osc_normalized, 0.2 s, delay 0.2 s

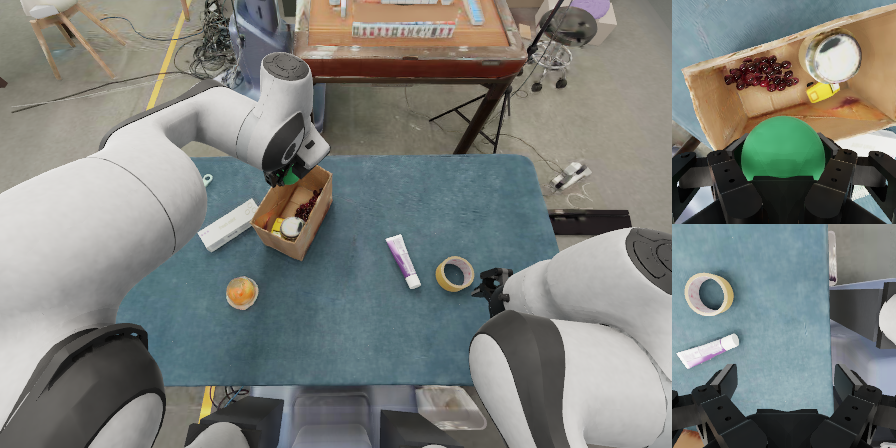R 323 -250 299, -4 2 -100, -100 2 4, 85. L 648 159 218, 5 14 -99, -82 57 4, 53. Camera 246 3 852, 40 4 -92, 9 -100 0

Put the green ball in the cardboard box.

[0.000, 0.000, 0.000, 0.000, 0.000, 0.000, -1.00, 0.004, 0.009, -0.029, -0.001, -0.003, -0.004, 0.69]
